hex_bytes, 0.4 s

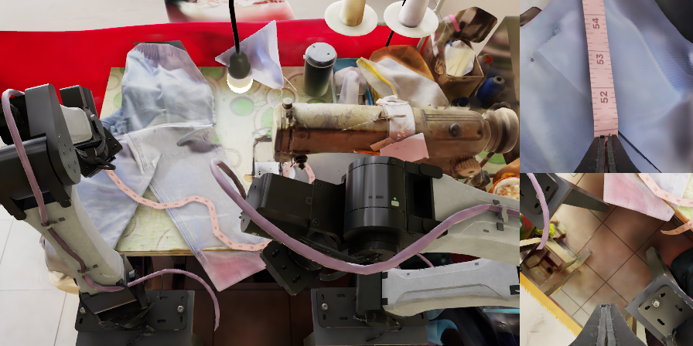R 38 538 146, -29 96 4, 72 19 67, 0. L -369 782 454, -26 93 26, 68 -2 73, 1. Camera 835, 1 88 48, 100 -1 0

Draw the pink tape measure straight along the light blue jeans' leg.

800800800800800800FFF5C57FF74E81178E7FCFFF
